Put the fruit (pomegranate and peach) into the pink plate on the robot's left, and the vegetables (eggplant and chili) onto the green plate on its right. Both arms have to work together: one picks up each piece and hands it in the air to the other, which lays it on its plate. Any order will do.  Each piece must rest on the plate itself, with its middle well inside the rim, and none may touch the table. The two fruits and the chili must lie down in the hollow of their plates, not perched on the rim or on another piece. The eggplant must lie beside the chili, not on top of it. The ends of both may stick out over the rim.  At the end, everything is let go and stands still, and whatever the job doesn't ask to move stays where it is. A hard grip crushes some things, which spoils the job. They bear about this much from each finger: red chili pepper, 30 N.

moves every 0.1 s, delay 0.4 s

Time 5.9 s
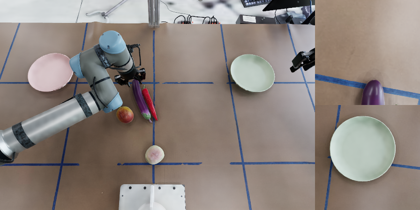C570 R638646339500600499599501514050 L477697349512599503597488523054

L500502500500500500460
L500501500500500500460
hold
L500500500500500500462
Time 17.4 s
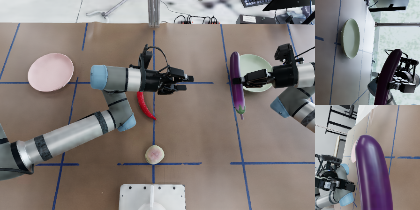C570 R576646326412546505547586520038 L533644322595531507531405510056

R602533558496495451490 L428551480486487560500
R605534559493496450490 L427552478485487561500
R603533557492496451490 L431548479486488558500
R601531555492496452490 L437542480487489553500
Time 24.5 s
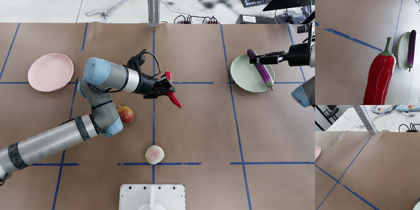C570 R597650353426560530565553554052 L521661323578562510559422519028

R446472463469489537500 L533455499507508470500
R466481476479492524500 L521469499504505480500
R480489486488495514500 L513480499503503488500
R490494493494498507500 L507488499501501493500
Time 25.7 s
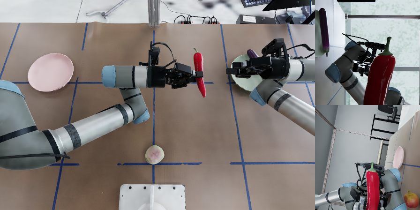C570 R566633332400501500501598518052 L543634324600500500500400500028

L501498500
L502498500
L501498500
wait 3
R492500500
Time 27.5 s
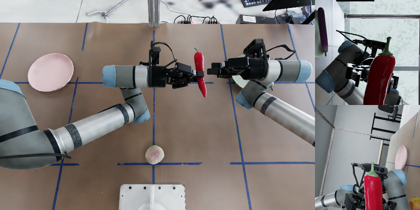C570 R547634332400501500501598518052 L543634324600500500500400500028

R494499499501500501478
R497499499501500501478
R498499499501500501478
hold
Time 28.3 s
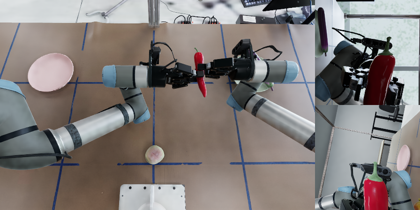C570 R538633331400500500500598519036 L543634324600500500500400500028

L500500500500500500519
L501500500500500500519
L501499500500500500519
L501499500500500500518
R504499499
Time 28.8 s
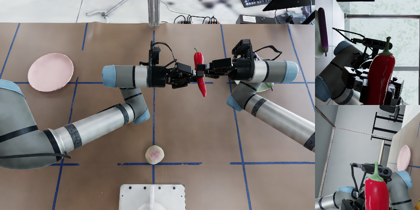C570 R537633331400500500500598519030 L543634324600500500500400500028

R509499499
R519500501502500499500
R530501502503500497500
R543503507508501492500 L492497499503500500500
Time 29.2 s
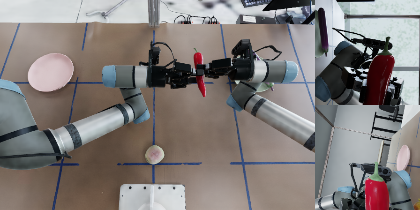C570 R537634331400501500501598519030 L543634324600500500500400500047

R552506510513501487500 L484494498507500500500
R560510516520502479500 L462489495517500500500
R565513521526503473500 L443484493525500500500
R568516525531504467500 L422478490534499500540
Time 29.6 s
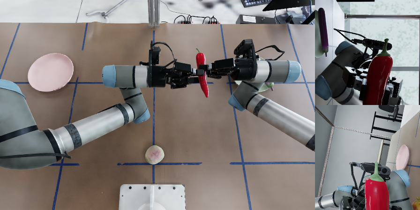C570 R541634331400502500502598520030 L543634324600500500500400500046

R570518528534504463500 L406473488541499500540
R571519529536504460500 L395474486543499500540
R572520530537504459500 L388476485543500500540
R573522530533503458500 L385486484537500500525
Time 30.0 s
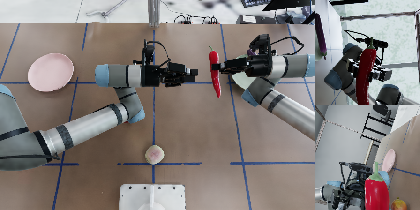C570 R553636335401517503517593534030 L536631323600500500500401488046

R574525530528502457500 L383495484532500500510
R576531531518501456500 L382504484526500500500
R579536531509501455500 L382511484521500500500
R581542531497501453500 L381516484518500500500
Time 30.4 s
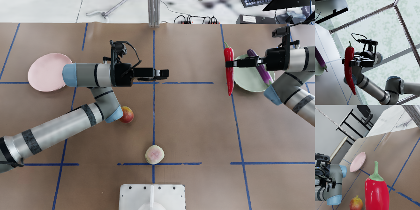C570 R569641342412544516545569557030 L512625321600500501500410455082

R583547531488502453500 L381518484517500500500
R584550530482503453500 L381520484516500500500
R585551529478503453500 L381520483516500500500
R578546526478503457500 L387519484515500500500
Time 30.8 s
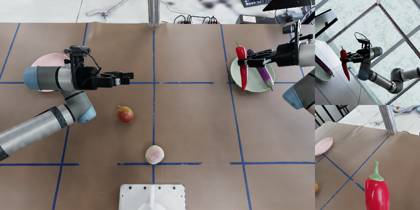C570 R587648350433569528565537566030 L484625317600500501500423436087

R572542524479503461500 L393519485514500500500
R558532518482503468500 L412516488511500500500
R547525514486502475500 L430513490509500500500
R531515509491502484500 L453509494505500500500
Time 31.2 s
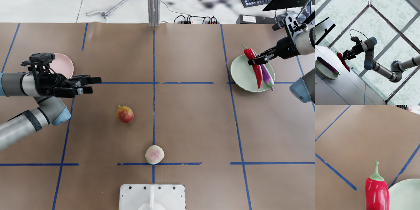C570 R606660358465592519577516561030 L456629313600500501500433426087

R520509505495501490500 L472506496503500500500
R512504503497501495500 L484504498
R507502502 L492503499
R504501502 L496502499
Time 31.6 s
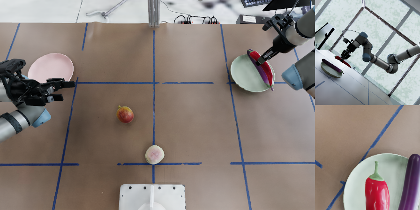C570 R620669363493600505582503558030 L434633310600500501500441420087

R503500502 L498502499
R503500502 L498501500
R502500501 L499501500
R502500501
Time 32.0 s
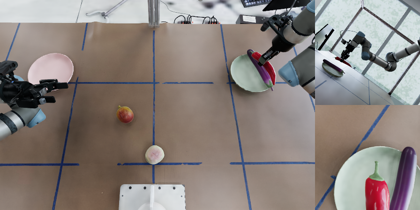C570 R623671364499600501582500557030 L429634309600500501500442418087

R502499501
R502499501
R502499501
R502499501
R502499501
R502499501
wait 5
R498509503
R496516506500501500500
R492535512500503500500
R487550516500504500500
R486563518500505500500
R486570517500505500500
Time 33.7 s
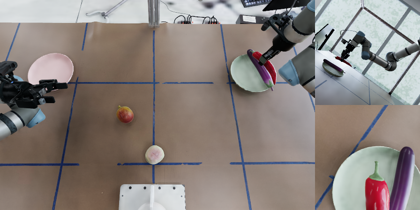C570 R624671364500600502582500557030 L428634309600500501500442418087

R489565513500504500500
R492557508
R494542504
R496530502
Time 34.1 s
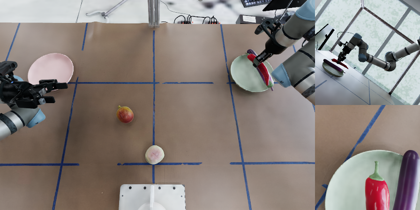C570 R622681368500600502584499554030 L428634309600500501500442418087

R497519500
R497511500
R497506499500500500510
R497503499500500500510
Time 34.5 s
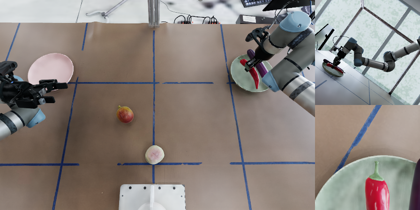C570 R621695371500600502585499552030 L428634309600500501500442418087

R497502499500500500510
R498501500500500500510
R498495499500500500505 L504500500
R498490499 L508501500
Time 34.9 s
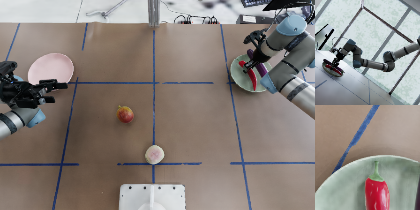C570 R621698371500600502586499552030 L428634309600500501500442418087

R496476498 L516501499
R496465497 L523500499
R484457492500501500540 L529500499
R472455486500502500540 L532500499
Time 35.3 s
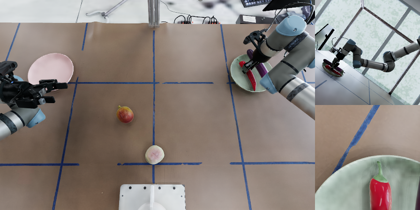C570 R620698371500600502586499552040 L428634309600500501500442418087

R449462476500504500540 L530500500
R431469468499505500540 L527500500
R414479460499506500537 L519500500
R403485454499507500522 L513499500
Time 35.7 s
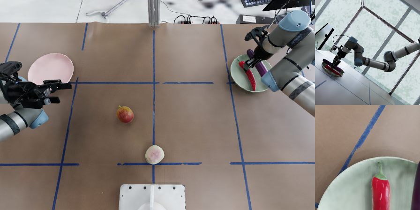C570 R618691370500600502586499552040 L433635309600500501501442418087

R396487452499507500508 L508499500
R392489451500507500508 L505499500
R391490450500507500500 L503499500
R390490450500507500500 L502500500
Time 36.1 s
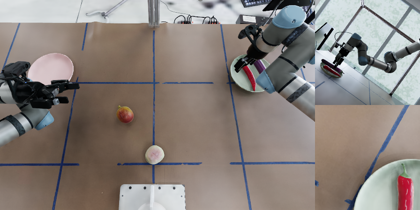C570 R604683363500600502588499548080 L439635309600500501501442418087

R390491449499507500500
R390491449499508500500
R390491449499508500500
R390490449500508501500
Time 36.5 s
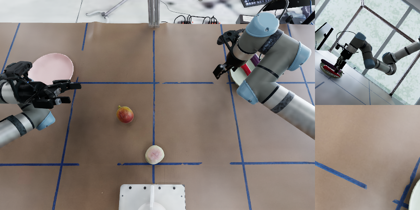C570 R579681352500600502590499543088 L440635309600500501500442418087

R390490449500508501500
R390490449500507501500
R390490449499507500500
R390491449499507500500
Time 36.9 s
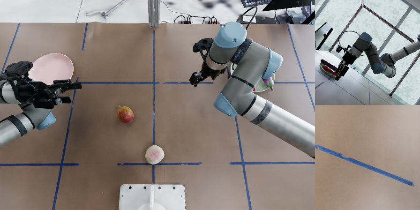C570 R553679340501600501593499537088 L441634309600500501500442418087

R391491449499508500500
R391491449499508500500
R391491449500508500500
R391491449500508500500
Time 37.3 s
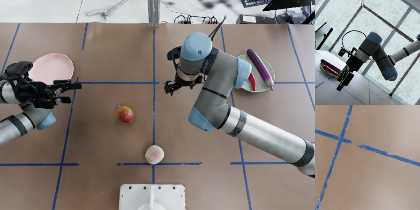C570 R526676328500600501595500531088 L441635309600500501500442418087

R397491452500507500500
R403492454499506500500
R421493462499505500500
R437494470499504500500
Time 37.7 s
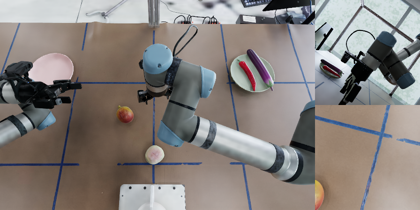C570 R501674316500600501597500525088 L441635309600500501500442418087

R458496480
R474498487
R486499492
R493499496
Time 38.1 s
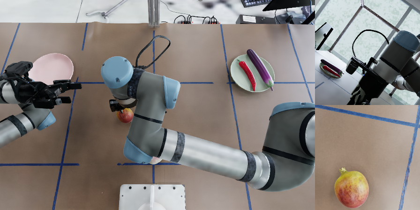C570 R478673305500600500598500520088 L441635309600500501500442418087

R496499497
R497499498
R498500498
R499500499
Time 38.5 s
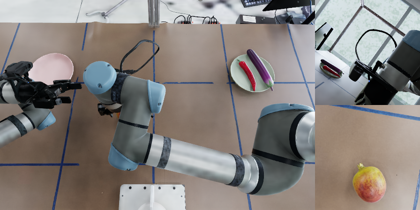C570 R470672302500600500598500518088 L441635309600500501500442418087

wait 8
R498508503
R496517507
R494535513
R492551518
R493562518
R494569517
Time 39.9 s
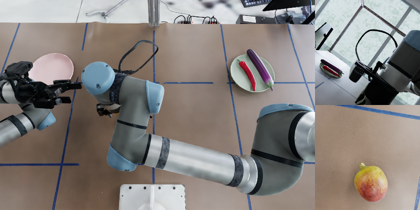C570 R469673301500600500598500518088 L441635309600500501500442418087

R497564512
R498558507
R499543504
R500531502
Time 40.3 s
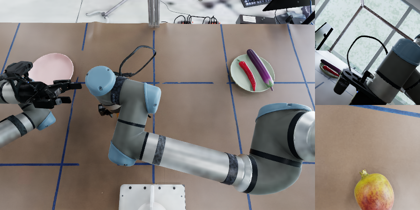C570 R467683305500600500598500518088 L441635309600500501500442418087

R500519502
R500511501
R500505501500500500460
R500502501500500500460
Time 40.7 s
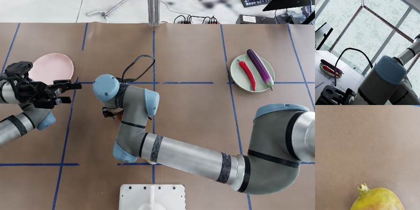C570 R467697307500600500598500518088 L441635309600500501500442418087

R500501501501500500460
hold
R500500501501500500460
R501500501500500500460
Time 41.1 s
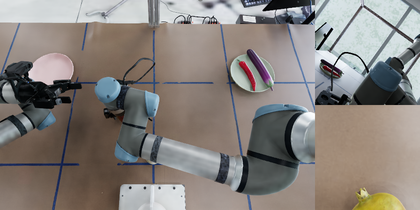C570 R467701307500600500598500518088 L441635309600500501500442418087

R501495501500500500460
R501490500500500500460
R500475501500501505490 L500500499501500501500
R499463501499501509490
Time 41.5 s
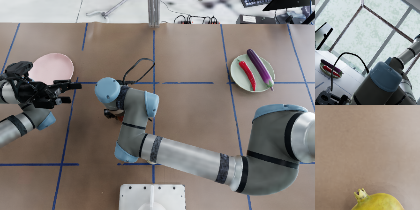C570 R467701307500600500598500518074 L441635309600500501500442418087

R497447503498503522490
R495434503497504534490 L500499500
R492423504496505548490
R491415503495505558490
